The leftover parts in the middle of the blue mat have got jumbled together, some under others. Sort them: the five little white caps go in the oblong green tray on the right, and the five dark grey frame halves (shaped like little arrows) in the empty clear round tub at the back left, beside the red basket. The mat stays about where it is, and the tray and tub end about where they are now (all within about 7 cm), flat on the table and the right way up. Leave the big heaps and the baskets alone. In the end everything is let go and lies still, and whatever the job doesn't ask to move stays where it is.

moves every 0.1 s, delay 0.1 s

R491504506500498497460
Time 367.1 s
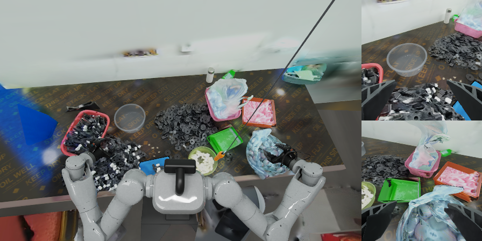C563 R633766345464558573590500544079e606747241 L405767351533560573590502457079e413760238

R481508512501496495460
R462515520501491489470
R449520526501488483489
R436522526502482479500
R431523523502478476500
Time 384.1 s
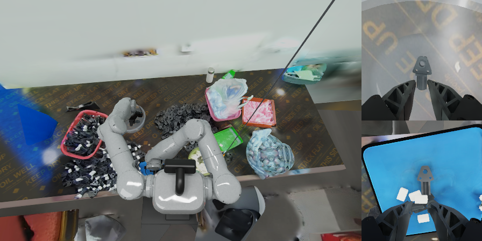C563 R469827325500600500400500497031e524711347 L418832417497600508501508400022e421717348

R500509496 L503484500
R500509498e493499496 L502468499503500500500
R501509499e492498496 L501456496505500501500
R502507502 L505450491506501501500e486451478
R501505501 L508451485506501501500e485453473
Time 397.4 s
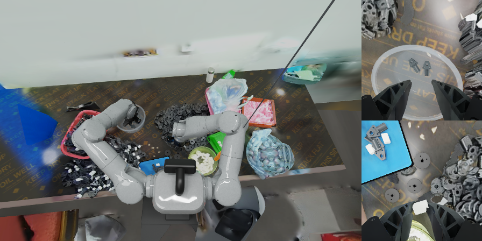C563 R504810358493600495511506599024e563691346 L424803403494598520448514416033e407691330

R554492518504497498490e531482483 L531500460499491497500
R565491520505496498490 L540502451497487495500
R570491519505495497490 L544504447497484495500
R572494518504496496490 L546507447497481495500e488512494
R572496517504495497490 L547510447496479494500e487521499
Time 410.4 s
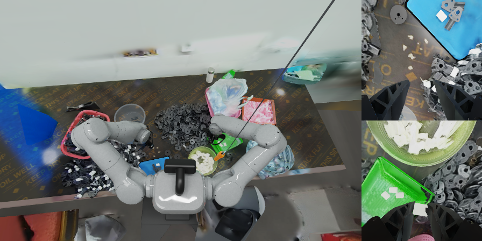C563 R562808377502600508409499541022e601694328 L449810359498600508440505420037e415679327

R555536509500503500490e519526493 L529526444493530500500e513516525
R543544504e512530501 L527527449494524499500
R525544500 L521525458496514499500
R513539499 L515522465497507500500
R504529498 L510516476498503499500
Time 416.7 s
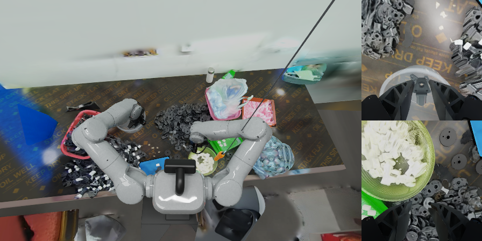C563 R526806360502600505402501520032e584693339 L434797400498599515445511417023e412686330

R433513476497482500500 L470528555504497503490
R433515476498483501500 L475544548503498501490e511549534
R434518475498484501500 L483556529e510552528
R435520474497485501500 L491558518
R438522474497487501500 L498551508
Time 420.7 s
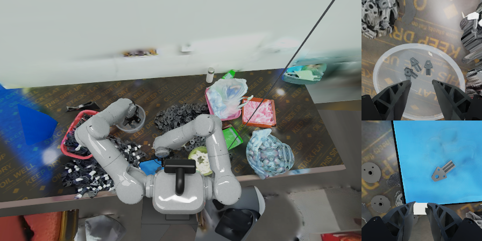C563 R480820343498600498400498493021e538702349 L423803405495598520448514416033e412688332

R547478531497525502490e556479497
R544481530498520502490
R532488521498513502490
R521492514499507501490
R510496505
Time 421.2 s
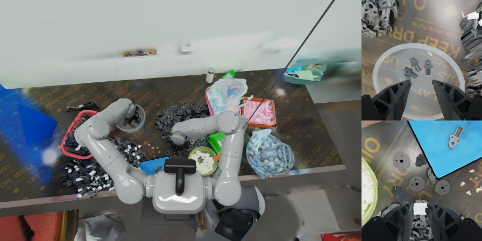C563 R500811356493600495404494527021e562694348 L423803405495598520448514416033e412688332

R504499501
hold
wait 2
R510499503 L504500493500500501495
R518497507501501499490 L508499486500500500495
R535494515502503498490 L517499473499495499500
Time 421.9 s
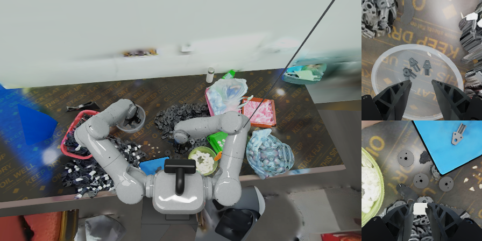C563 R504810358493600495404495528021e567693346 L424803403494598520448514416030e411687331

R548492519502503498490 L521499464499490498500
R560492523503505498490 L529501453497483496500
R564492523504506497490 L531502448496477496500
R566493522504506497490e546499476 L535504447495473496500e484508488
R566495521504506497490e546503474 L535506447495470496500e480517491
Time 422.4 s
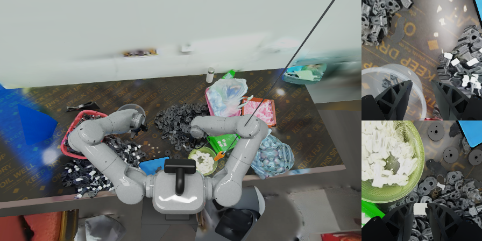C563 R531807368497600500406497534021e583689338 L434804382492599513478511403029e407685326

R566499519504507498490 L537510447495468496500
R567501519504507498490 L536512446495468498500
R567505518504506498490 L535515446495468499500
R567509517503505498490 L535517446495469499500e504517516
R564518514501504499490e527521482 L532520443495468502500
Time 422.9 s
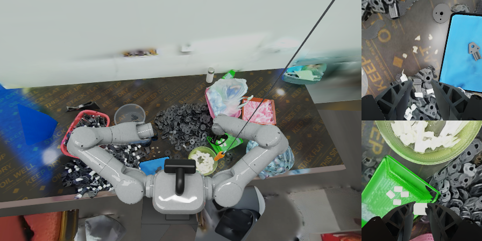C563 R565808376502600507409499541021e601692326 L450809357493600501536504407029e400697326

R562526514e524526487 L532525435494465504500e535496537
R548537508 L528529431493467505500e540500541
R537542504 L520531432493471508500e540510541
R522540500 L512527445495484507500e531518533
R514536498 L510521463497497502500
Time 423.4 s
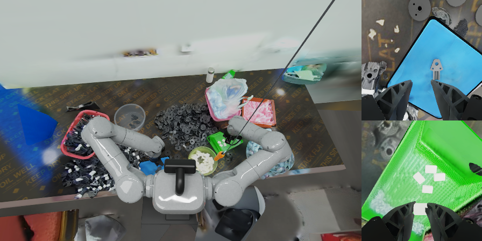C563 R590823382503600509410499544021e608702323 L464820332492599491574500433029e412700339

R505526499 L507514479
R502518500 L503510485
R499508501 L501505493
R499502501 L500502497e507497504
R499499502 Le507495503
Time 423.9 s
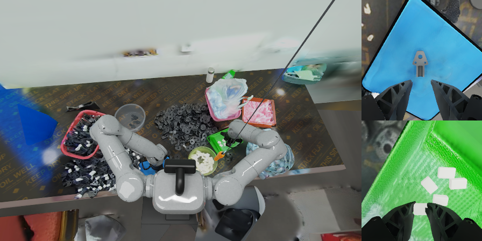C563 R593833381503600507410500544021e607708327 L466826324492599489575499434029e417706344

R499500502
R499500502
R499499502
R499499502
R499499502
R499499502
R499499502
R500499502
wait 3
R500500501501500500514 L500506502
R500500501501500500511 L500513503
R499491500500500501508 L500517503
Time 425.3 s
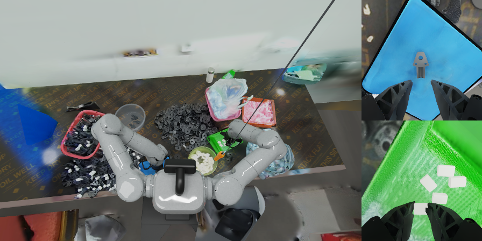C563 R593833382503600508410499544026e607707327 L466828325491599490575500434029e419706346

R499482499 L500517501e516506510
R498464500 L500514500e517501509
R496450500 L498510501
R493449505 L499508500
R491455506 L500507499
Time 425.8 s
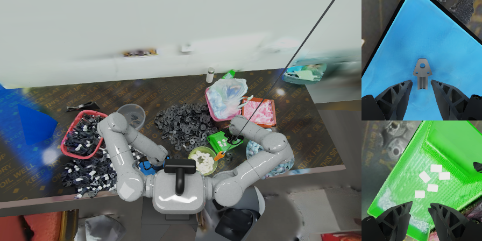C563 R591817382503600507410499544031e610701321 L466834325491599490575500434029e424708349

R492469503 L500504499500500500471e513496505
R493480503 L500502499500500500471e515492505
R496492500 L498500501500501501485
R498497500 L499500500500500501486
L499493502500500500486
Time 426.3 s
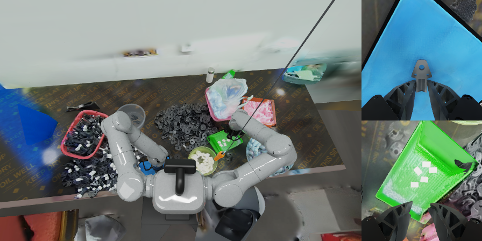C563 R588805383503600509410498544031e610695317 L466836325491599489575500434015e428706350

L499486503
L496474511501501499490
L494466519501503498490
L487462539503510495490
L481462553504516491490
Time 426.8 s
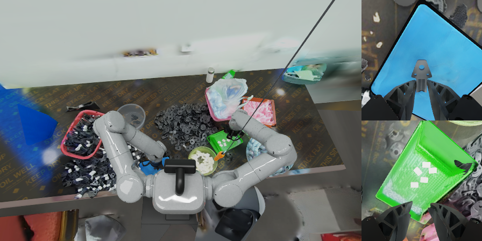C563 R588805383502600508410499544031e610695317 L464824330493599489571498430015e422697344

L477468559505515491490
L477474558506514493490
L483482542504509496490
L488488529503504498490
L494495514
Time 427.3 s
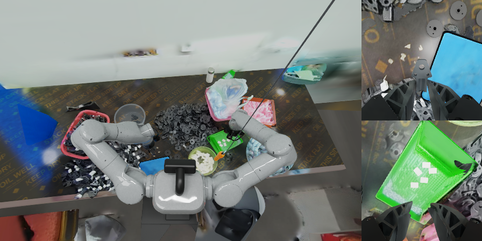C563 R588805383502600508410499544031e610695317 L456811355503600496550495414015e408688329

L497499505e503495500
Le504496501
hold
hold
hold
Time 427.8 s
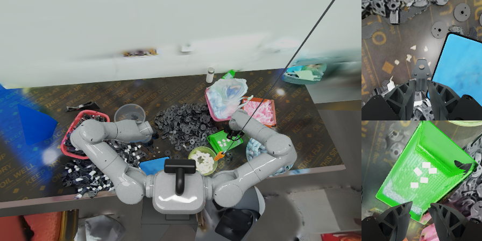C563 R588805383502600508410499544031e610695317 L455810357504600497550495413015e408686328

L494496507
L489492514
L475485531502501503490
L466480541502502504490e509486496
L458477550503502505490e513485500
L453477553504502507490
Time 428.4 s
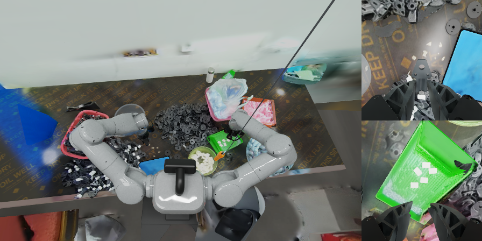C563 R588805383502600508410499544031e610695317 L445804369501600497546497411015e410683327

L449481554503502507490
L449485553503503507490
L446498551503502507490
L447509549502502506490
L452530540501501505490e500539528
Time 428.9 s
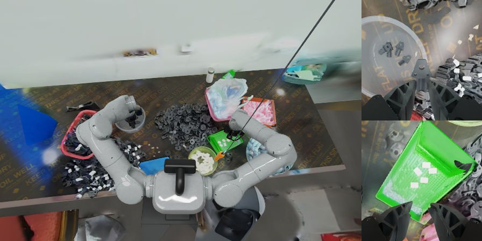C563 R588805383502600508410499544031e610695317 L421797396490599503541507409015e416684333

L458546533500500504490e498550528
L474557518
L483557511
L492549505
L495542502
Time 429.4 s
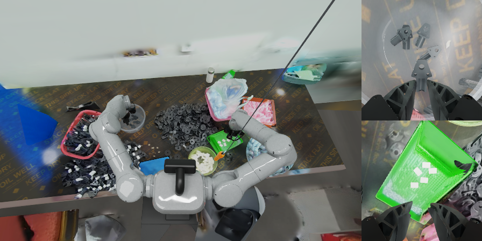C563 R588805383502600508410499544031e610695317 L406820409486599503540509409015e418705345

L498530501
L500521500
L500510501
L500504500
hold
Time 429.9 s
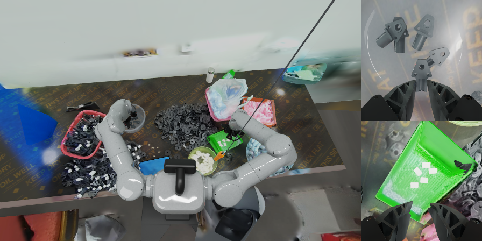C563 R588805383502600508410499544031e610695317 L405831410486599503540508409015e420714347

hold
L500501500501500500514
L500501500501500500514
L500500499500500499511
hold
hold
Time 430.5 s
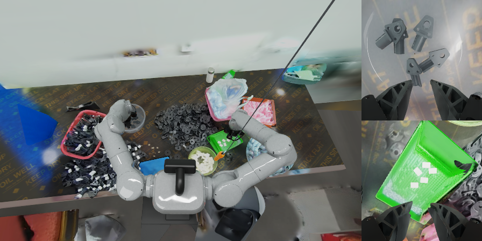C563 R588805383502600508410499544031e610695317 L405831410486599504539509408027e419714347

hold
hold
L499490501
L500479501502500499500
L502460504507501498500
L504447505510501496500
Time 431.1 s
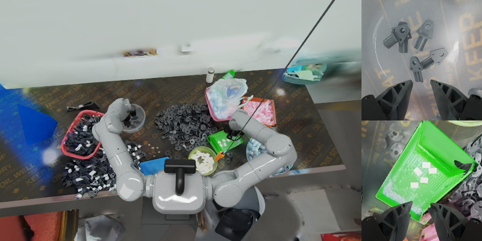C563 R588805383502600508410499544031e610695317 L406825410488599506539510409027e417710345

L511447511510501496500
L514455514508500496500
L513471512505500498500
L510483509503500499500
L507494504e498500498
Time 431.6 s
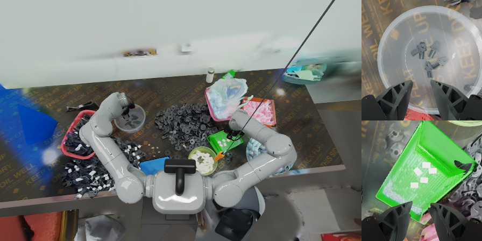C563 R588805383502600508410499544031e610695317 L410804416494598519540520411027e412696337

L504498502e497502499
L501502499
L500503498
L500502498
L500502498
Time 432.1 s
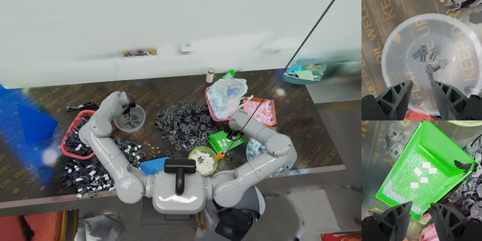C563 R588805383502600508410499544031e610695317 L412802417494598521540521411027e411696337

L500502498
L500502498
L500502498
hold
hold
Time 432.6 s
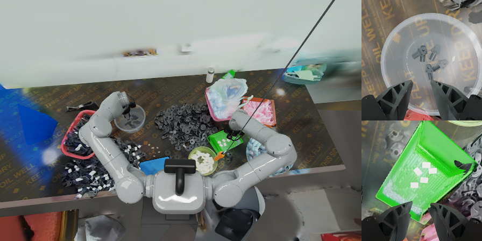C563 R588805383502600508410499544031e610695317 L412803416494598520540521411027e411696337

hold
hold
hold
hold
hold
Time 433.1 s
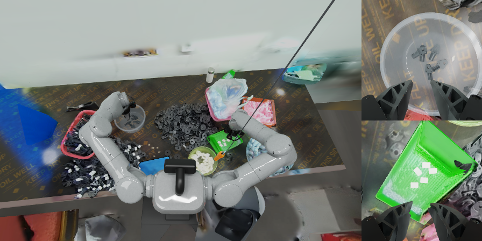C563 R588805383502600508410499544031e610695317 L412803416494598520540521411027e411696337

done
